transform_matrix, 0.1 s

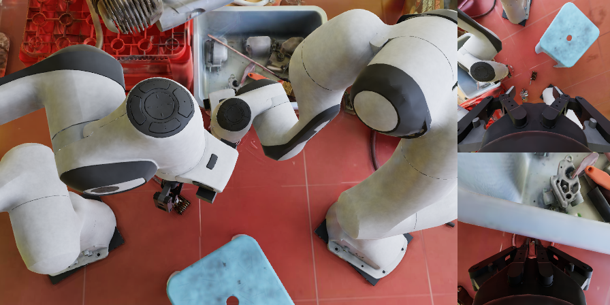R 251 -9 24, 20 5 -98, 23 -97 0, 10. L 40 70 423, 1 0 -100, -92 40 -1, 85. Camera -138 11 1185, 28 -3 -96, -1 -100 2
right matrix: 0.952 0.229 0.202 0.251 0.224 -0.973 0.045 -0.009 0.207 0.002 -0.978 0.024; gripper: 0.010
left matrix: -0.403 -0.915 0.006 0.040 -0.915 0.403 -0.002 0.070 -0.001 -0.007 -1.000 0.423; gripper: 0.085

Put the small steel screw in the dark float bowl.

right matrix: 0.952 0.228 0.203 0.246 0.224 -0.974 0.045 -0.008 0.208 0.003 -0.978 0.048; gripper: 0.000
left matrix: -0.402 -0.915 0.007 0.040 -0.916 0.402 -0.002 0.071 -0.001 -0.008 -1.000 0.422
